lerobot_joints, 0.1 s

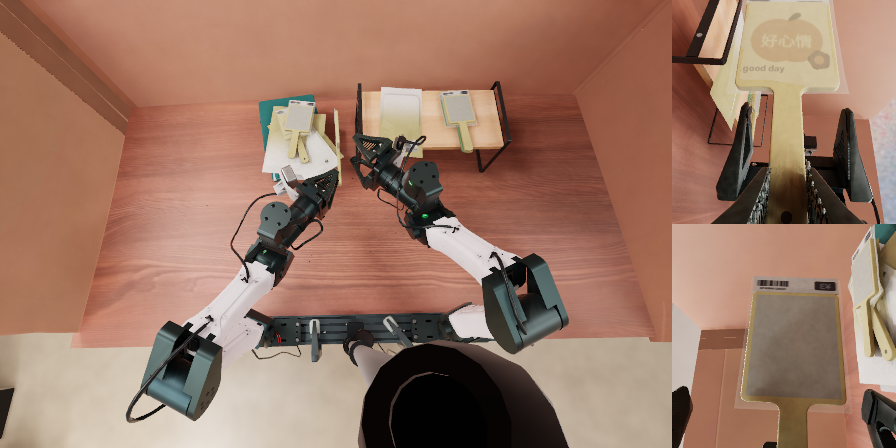R joints 24 89 45 43 -22 90, 400 -9 272, 70 72 -1, -1 0 -100, 91. L joints -25 69 30 38 15 -90, 336 47 269, 77 -64 -2, 2 0 100, 22. Camera 16 35 900, 31 1 -95, -2 -100 -2
{"right_j1.pos": 24.1, "right_j2.pos": 89.3, "right_j3.pos": 45.1, "right_j4.pos": 43.3, "right_j5.pos": -22.4, "right_j6.pos": 89.9, "right_grip.pos": 100, "left_j1.pos": -25.4, "left_j2.pos": 69.3, "left_j3.pos": 29.6, "left_j4.pos": 38.3, "left_j5.pos": 14.6, "left_j6.pos": -90.0, "left_grip.pos": 24}

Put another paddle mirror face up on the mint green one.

{"right_j1.pos": 24.1, "right_j2.pos": 89.3, "right_j3.pos": 45.1, "right_j4.pos": 43.3, "right_j5.pos": -22.4, "right_j6.pos": 89.9, "right_grip.pos": 100, "left_j1.pos": -25.5, "left_j2.pos": 69.3, "left_j3.pos": 29.6, "left_j4.pos": 38.3, "left_j5.pos": 14.5, "left_j6.pos": -90.1, "left_grip.pos": 0}
